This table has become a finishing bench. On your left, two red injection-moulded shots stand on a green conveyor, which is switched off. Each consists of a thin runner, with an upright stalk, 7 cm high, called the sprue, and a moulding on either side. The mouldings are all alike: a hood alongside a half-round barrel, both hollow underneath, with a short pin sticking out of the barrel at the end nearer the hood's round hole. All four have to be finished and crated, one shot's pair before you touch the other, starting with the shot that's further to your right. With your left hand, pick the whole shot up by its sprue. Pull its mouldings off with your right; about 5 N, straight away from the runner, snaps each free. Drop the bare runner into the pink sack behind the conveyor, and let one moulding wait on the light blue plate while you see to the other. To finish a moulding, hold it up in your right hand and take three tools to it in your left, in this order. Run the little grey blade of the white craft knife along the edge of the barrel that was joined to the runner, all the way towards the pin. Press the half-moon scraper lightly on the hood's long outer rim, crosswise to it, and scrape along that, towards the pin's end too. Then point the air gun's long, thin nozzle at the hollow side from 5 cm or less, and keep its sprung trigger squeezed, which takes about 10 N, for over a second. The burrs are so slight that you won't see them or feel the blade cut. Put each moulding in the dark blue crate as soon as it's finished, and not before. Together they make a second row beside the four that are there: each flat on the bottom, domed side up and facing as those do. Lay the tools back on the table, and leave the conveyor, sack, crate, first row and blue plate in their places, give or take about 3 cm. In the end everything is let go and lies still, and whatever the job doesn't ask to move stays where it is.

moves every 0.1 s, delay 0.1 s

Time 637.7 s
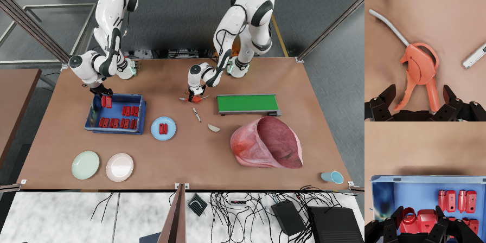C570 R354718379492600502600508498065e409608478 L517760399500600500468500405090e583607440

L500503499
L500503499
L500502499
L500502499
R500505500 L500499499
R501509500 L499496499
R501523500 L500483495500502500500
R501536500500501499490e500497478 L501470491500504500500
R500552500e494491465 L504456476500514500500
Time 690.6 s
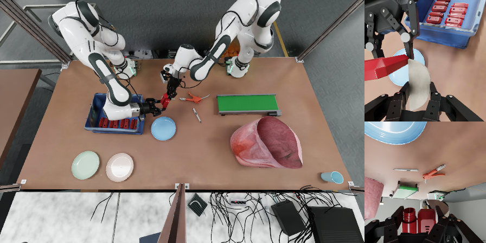C570 R464706355577548541452502588064e368606418 L470709370461585465465522591040e590604437

L505486497
L507485498
L508485498
L508485498
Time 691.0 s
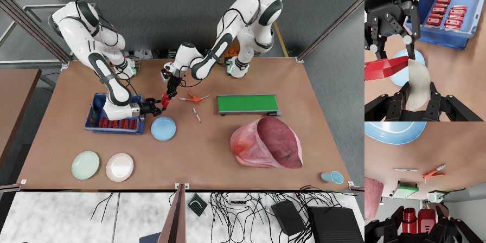C570 R465706355577548542452502588064e368606418 L470706371460584465465521591040e592602438

L508486498
L508486498
L509486498
L509486498
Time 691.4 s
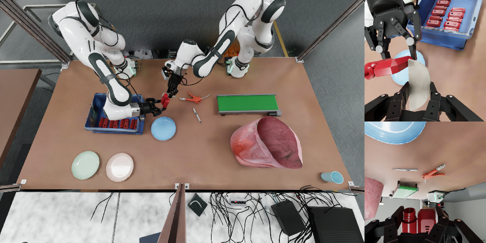C570 R465706355577548542452502588064e368606418 L472703372459584465465521591040e594601440

L509486498
L509486498
L509486498
L508486498
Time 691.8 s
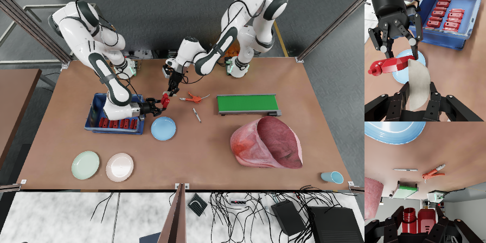C570 R465706355577548542452501588064e368606418 L474699373459584465465521591040e596599442

L508486498
L508486498
L508486499
L508486500
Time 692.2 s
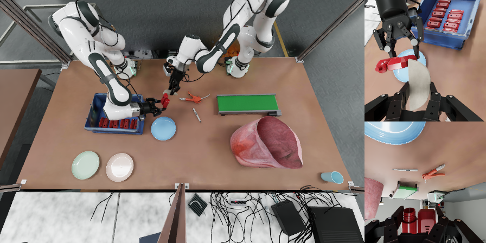C570 R465707355577548542452501588064e368606418 L475697374459584465465521591040e598598444

L512491504
L515496509
L526508509501493500490
L534518508503487502490
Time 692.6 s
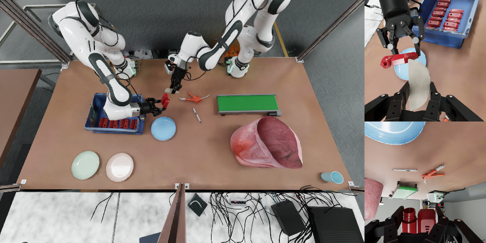C570 R464707356577548542452501588064e368606418 L479695375460585464464521591040e601596447

L544527497507474504490
L551531487509463506490
L554531475511453507490
L554531469513446508490
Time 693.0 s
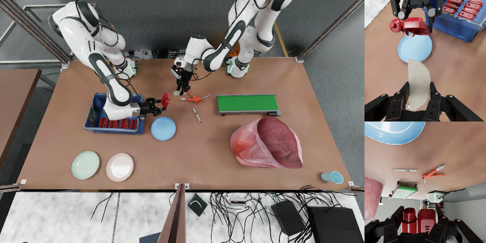C570 R464707356577548542451502587064e368606418 L492705375469587463441513580040e603595450

L552530465514443508490
L550530463514441507490
L547532461515440507490
L543536461516440508490
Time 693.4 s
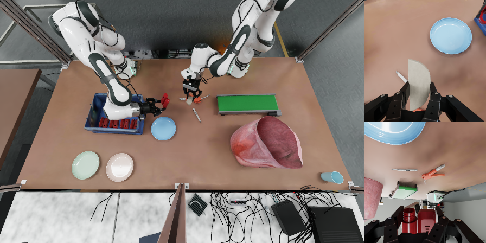C570 R464707356577548542451502587064e368606418 L515714365489592464403498525040e604595447

L538539457516440509490
L535542454516440508490
L534543452517439508490
L533544451517439508490
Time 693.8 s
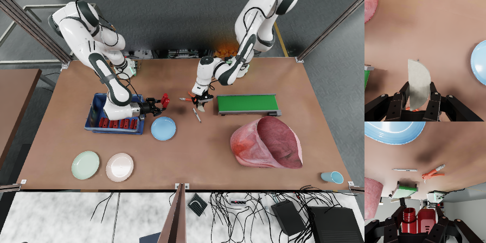C570 R464707356577548542451502587064e368606418 L532724355500597478408492463040e604598440

L533545450516443507490
L533546449514446506490
L533547449511457504490
L533549449509466503490
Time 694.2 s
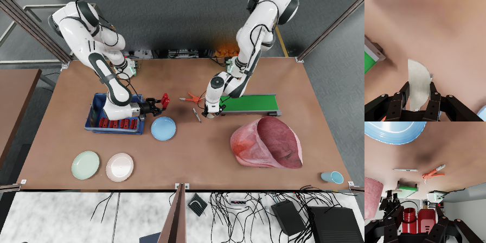C570 R465707355577548542452502587064e368606418 L546736344501600494442496419040e603603428

L529552453506477501490
L527554455503485500490
L517553463501491500490
L509551468500495500490
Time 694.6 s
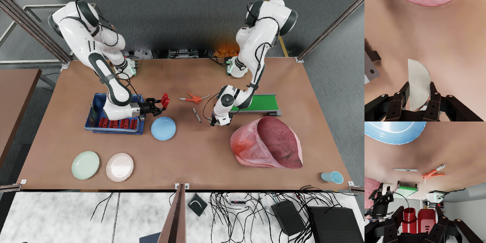C570 R465707355577548542452502587064e368606418 L558748334501600501457501410040e602610418

L500544475499497501490
L496536479
L494527482
L494520483
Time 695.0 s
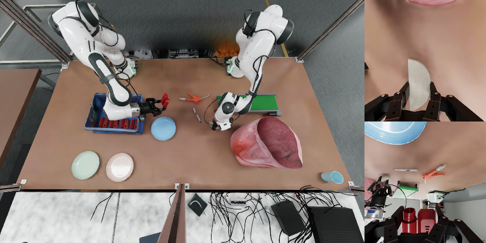C570 R464707355577548542452502587064e368606418 L560758332501600502459502409040e602615412

L495515484
L495512485
L496511485
L496511485
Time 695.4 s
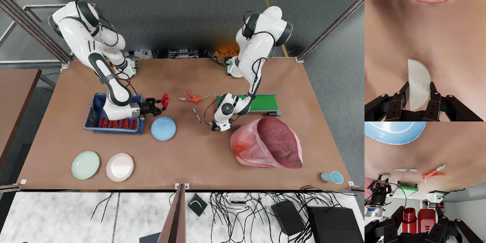C570 R464707355577548542452502587064e368606418 L559759332500600502459502409040e601617411

L496511486
L496511486
L496511488
L497509491
L498506495
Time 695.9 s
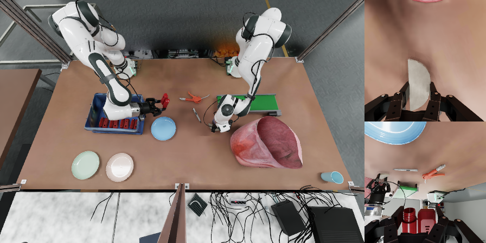C570 R464707355577548542452502587064e368606418 L559761329500600500460500408040e601619409

L499501498
L500498500
L500497501
L501497502
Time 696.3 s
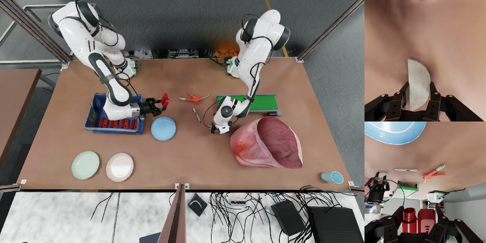C570 R464707355577548542452502587064e368606418 L558762327500600500460500408040e600620408

L501497502
L502497502
L502497502
L502497502
L501497502
L501497502
L501497502
L501497503
L501498503
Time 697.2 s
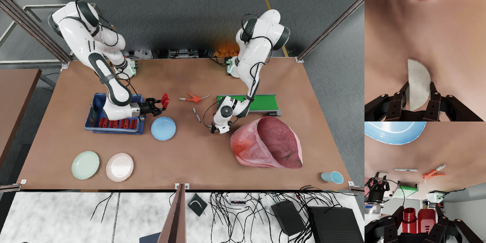C570 R464707355577548542452502587064e368606418 L558762327500600500460500409040e600620408

L501499503
L502499504
L502500504
L501500503
